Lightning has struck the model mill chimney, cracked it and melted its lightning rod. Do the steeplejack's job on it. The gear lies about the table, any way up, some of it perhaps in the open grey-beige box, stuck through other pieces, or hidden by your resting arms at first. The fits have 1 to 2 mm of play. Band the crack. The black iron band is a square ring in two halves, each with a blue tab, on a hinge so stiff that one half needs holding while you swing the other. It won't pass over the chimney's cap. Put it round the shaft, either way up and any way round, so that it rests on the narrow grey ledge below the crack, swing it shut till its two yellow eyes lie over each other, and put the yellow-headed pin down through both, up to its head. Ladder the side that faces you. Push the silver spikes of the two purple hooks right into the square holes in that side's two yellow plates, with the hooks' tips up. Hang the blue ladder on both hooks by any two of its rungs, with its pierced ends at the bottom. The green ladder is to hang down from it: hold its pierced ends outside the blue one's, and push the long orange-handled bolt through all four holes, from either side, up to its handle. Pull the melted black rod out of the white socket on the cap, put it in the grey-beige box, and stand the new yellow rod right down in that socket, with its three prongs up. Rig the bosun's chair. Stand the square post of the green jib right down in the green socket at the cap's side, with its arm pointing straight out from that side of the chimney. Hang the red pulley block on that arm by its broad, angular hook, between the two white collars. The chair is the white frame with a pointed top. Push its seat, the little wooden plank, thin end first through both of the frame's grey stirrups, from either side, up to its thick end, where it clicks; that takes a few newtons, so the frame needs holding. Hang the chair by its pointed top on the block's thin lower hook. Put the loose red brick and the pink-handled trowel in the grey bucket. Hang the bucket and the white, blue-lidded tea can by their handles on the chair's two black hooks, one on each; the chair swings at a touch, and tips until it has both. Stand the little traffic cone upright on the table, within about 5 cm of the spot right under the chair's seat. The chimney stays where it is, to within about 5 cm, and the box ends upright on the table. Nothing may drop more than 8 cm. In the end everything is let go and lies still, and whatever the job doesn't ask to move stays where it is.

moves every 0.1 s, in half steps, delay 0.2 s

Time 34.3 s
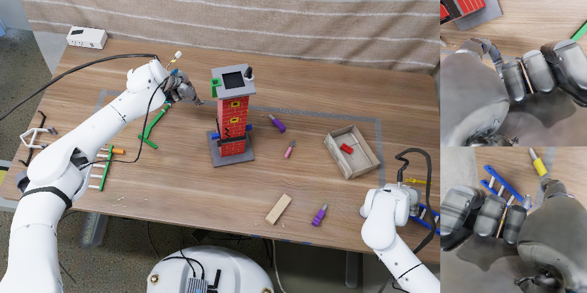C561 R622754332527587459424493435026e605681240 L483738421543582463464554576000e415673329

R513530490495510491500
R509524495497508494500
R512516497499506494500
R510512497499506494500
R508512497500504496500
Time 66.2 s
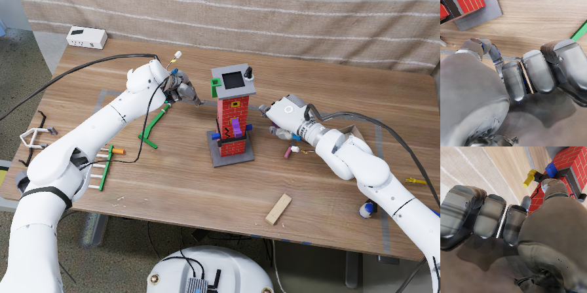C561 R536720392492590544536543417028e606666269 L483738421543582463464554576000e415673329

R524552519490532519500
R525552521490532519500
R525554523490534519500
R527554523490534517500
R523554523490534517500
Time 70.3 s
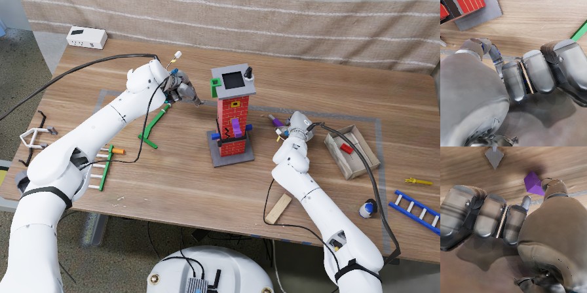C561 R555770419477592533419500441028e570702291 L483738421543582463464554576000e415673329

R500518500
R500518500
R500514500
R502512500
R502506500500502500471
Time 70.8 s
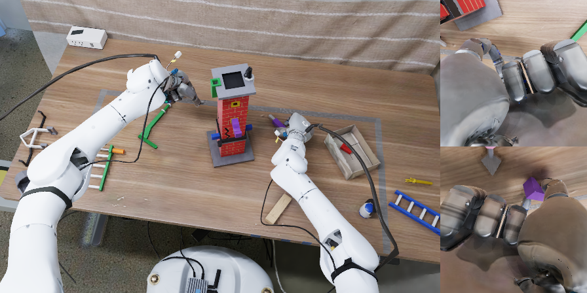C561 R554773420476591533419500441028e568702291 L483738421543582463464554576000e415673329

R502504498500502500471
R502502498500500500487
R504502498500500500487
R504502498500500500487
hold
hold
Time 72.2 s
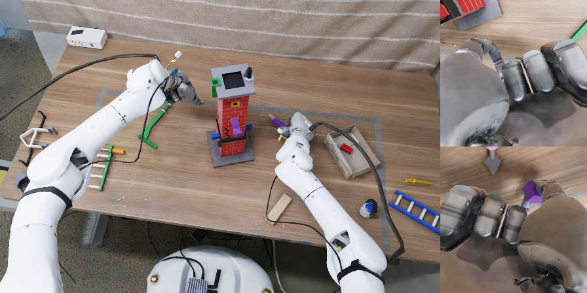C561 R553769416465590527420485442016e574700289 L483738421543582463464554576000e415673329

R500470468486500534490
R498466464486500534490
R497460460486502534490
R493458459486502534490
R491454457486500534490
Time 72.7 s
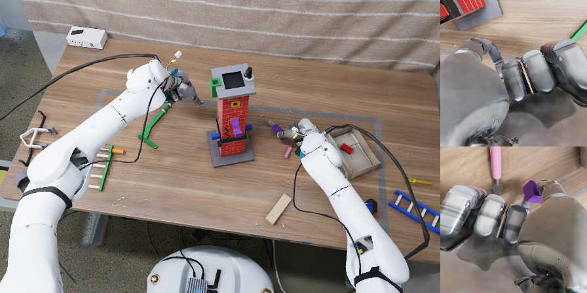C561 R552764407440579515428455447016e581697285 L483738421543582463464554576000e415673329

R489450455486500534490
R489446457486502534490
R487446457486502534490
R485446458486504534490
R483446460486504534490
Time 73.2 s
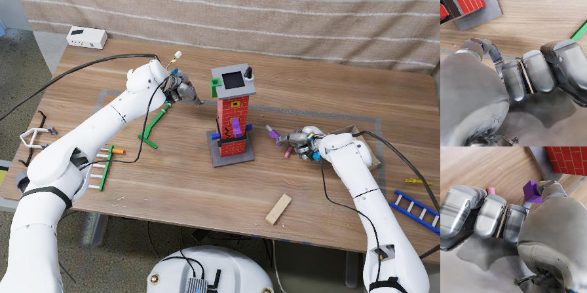C561 R547753395418557505447428456016e588694280 L483738421543582463464554576000e415673329

R481446462486504534490
R481446462486504534490
R482446464486504534490e516488486
R480448466486504534490e516486486
R488456471486506532490
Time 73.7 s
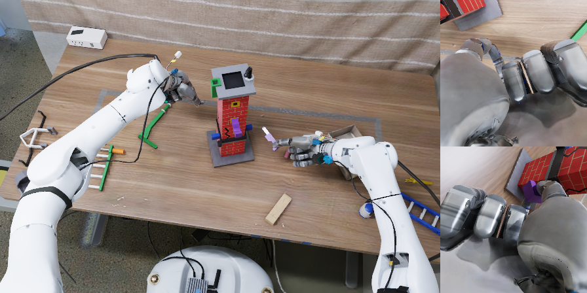C561 R540739383404528501473409468016e591693276 L483738421543582463464554576000e415673329

R487456473484506534490
R483458476484506534490
R479456478484504534490e509492493
R481460480484504536490e513486492
R490472485483506530490
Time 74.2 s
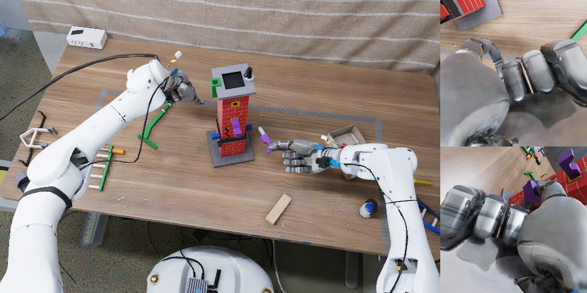C561 R533725374400492503507402484016e593693273 L483738421543582463464554576000e415673329

R486472486484506532490
R480468484484504534490
R482472488484504534490e504496498
R483472492484502534490e508490497
R487486492482502530490
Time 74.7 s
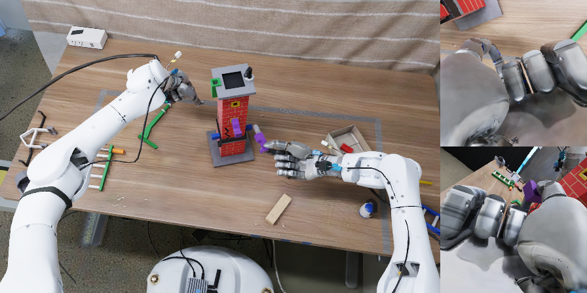C561 R529717370406466508534406496016e593694272 L483738421543582463464554576000e415673329

R481480494482502534490
R479480496482502534490
R479486496482502534490e500500502
R482486498484502534490e502494502
R484496498482500530490
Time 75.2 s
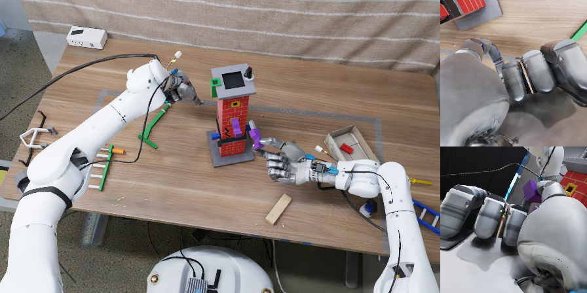C561 R524708369425437518565425509016e592696272 L483738421543582463464554576000e415673329

R482490500482500532490
R478486503484500534490
R478492503484500534490e485510512
R478492505482500536490e488508514
R479496507482498532490
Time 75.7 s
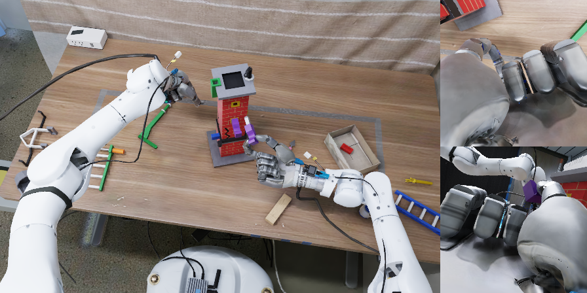C561 R520704369448420529585451517016e589698273 L483738421543582463464554576000e415673329

R479494511484498532490
R481492510486498532490
R483492510487500528490
R485496510491500523490e488502516
R485502508490498519490e488500518
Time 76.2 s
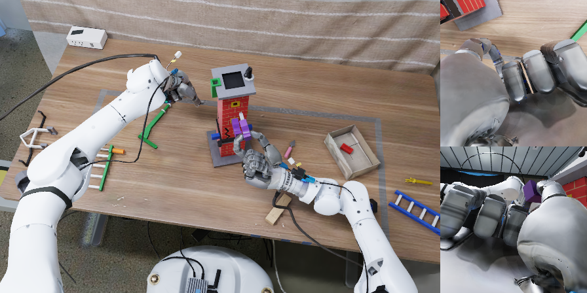C561 R516701371470413540595477522016e584702275 L483738421543582463464554576000e415673329

R483500510490498517490
R487494512490498519490
R489498507494498515490
R492500503497500506490
R496496502e503492506
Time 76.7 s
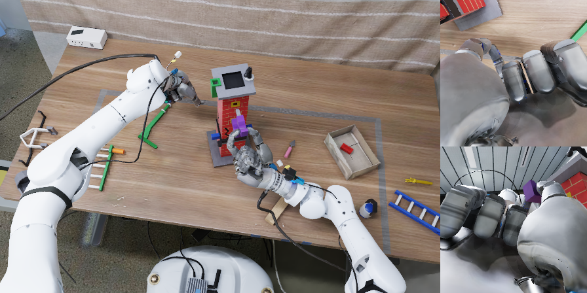C561 R514701373487413548597498524016e580704278 L483738421543582463464554576000e415673329

Re505492507
R496498500
R498496502
hold
hold
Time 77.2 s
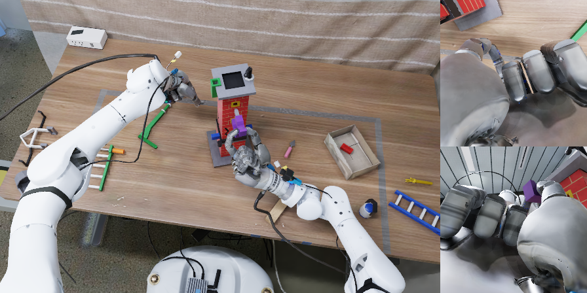C561 R513701374488414549597499524016e580704279 L483738421543582463464554576000e415673329

hold
hold
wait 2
R499498506500502500508
R498496514500506500500
R497496510
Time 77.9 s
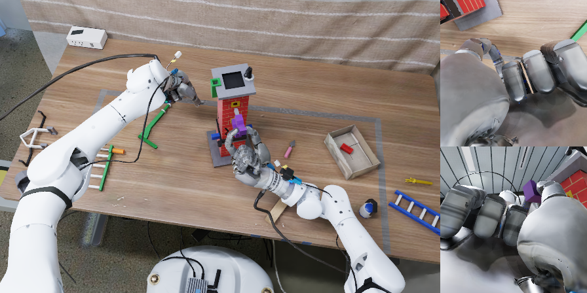C561 R514700374488413548597499523016e580704279 L483738421543582463464554576000e415673329

R496498502
R497500508
R496500517
R495498523
R495498525
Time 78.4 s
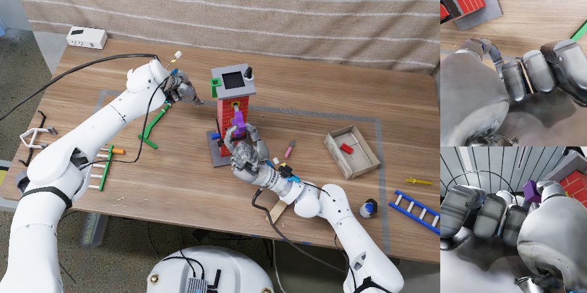C561 R513700377489413549598499521016e579703280 L483738421543582463464554576000e415673329

R498500514e497484523
R497500512e500484520
R495502513
R496500515
R496500515
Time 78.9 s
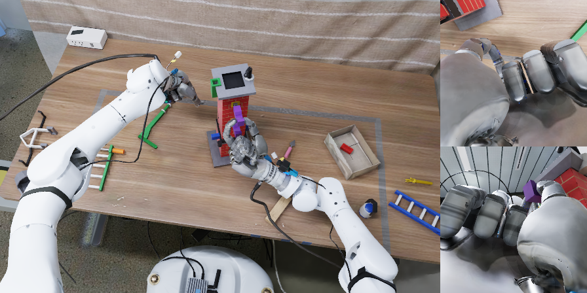C561 R512700381489413549598500521016e577702285 L483738421543582463464554576000e415673329

R496500515
R497500512
R499500508e500488514
R498500504e503490510
R498500504
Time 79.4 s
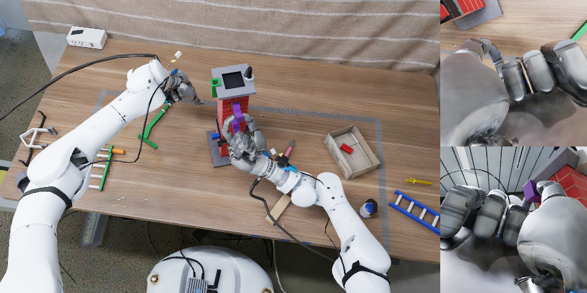C561 R512700384490413549598500521016e574701289 L483738421543582463464554576000e415673329

hold
hold
hold
R498502502500500500517 L487502492513500492514
R500502500500500500517 L474504483526500485508
R506500469500500500508 L459510463528498481507
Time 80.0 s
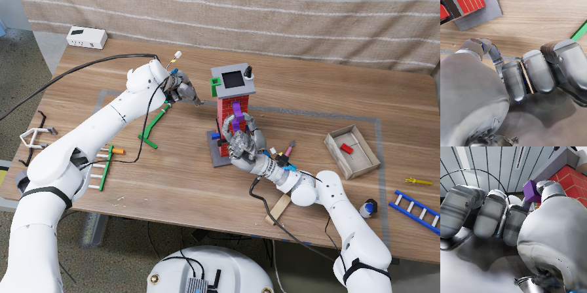C561 R511700384489413549598499521018e575700289 L482737421544582464464552577001e413674328

R515498440 L460508448528500481505
R510506450 L477504462517502488500
R514514462503502490500 L473502457515500488507
R522514463510504479500e549474468 L464490452522500485506
R526512469508504481500e543472475 L459502457517500490500
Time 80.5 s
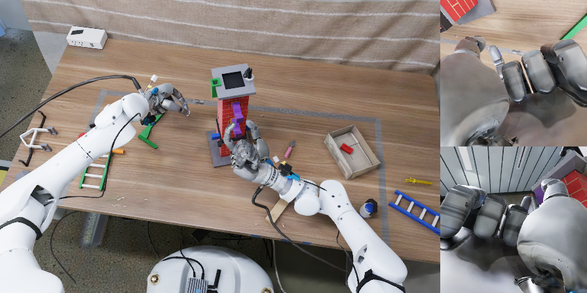C561 R513700377487413548598497521027e582699282 L474738414555582483470539587011e391687312

R521510477508504481500 L464502452515500488505
R520510479511502476500 L462492448520500485500
R524512483512504478500 L456498449519500490500
R526510485512504478500 L455502445517500490507
R524510483511504476500 L453498443521500487507
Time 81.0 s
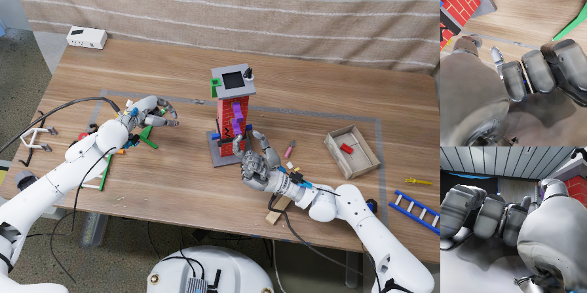C561 R519704370470413540595474515027e592693275 L463735402565576499473524593019e374691292

R526510485509504477500 L451500443519500488500
R526512483509502477500 L453504441517500488500
R526514483511502474500 L451502441519498488500
R526512485511504476500 L453502445517498488500
R528512484511502474500 L453506443517500488500e484492437
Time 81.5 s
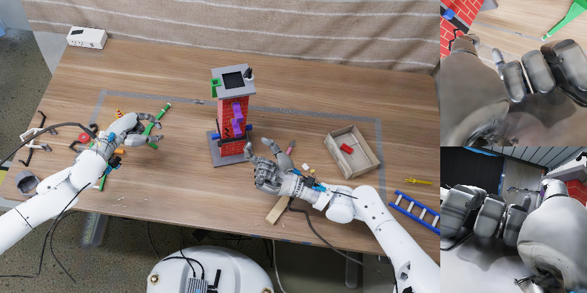C561 R524707367454418534589455510027e597688271 L453732391573568512475510596025e364686275

R530516480511502473500 L449504444521500487500e490508435
R527510487509502477500 L454508455517498488500
R530510484511500474500 L473510477505498495500
R536516480512500466500 L491506493
R544512483516502464500 Le508524481
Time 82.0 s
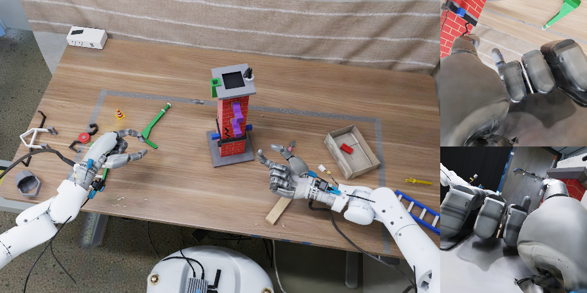C561 R531711363435429526574433502027e603680264 L442732378579557522475497597025e360685262

R544510483516500464500 Le509530477
R542514481514498462496 L496498502
R544514483514498462500 L496496502
R546512482514498462500
R546512482514498462500 Le508520485
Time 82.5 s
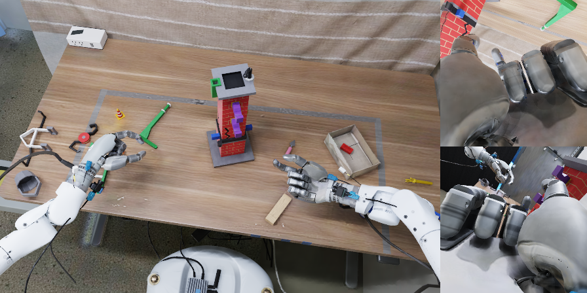C561 R542717358414452519548413492027e607671257 L442732378579557522475497597025e361687259

R546512484514496462500 Le508522485
R546514484512494462500
R548514484512494462500
R550518480512494462500
R555530475507494461500
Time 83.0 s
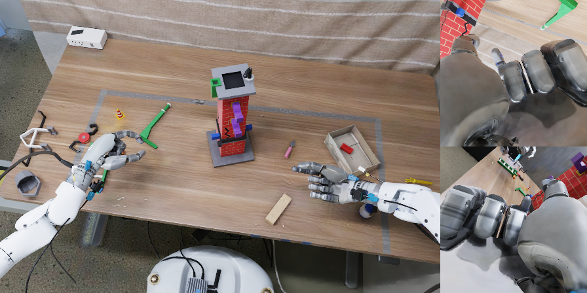C561 R553720355402481511517403482026e609664250 L442732378579557523475497597025e362689258

R557530475507492459500
R556524477507492461500
R552522478506492465500 Le505512493
R552524478504490465500 Le505512493
R554526477504488463500
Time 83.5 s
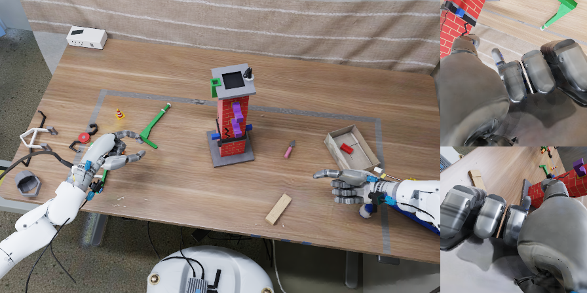C561 R568726351402517504483405473026e608663244 L442732378579557522475497597025e362689257

R556522479504488463500
R556522479504488465500e498514484
R558526479502486466500e499518488
R554524483502486468500
R559522485502486468495
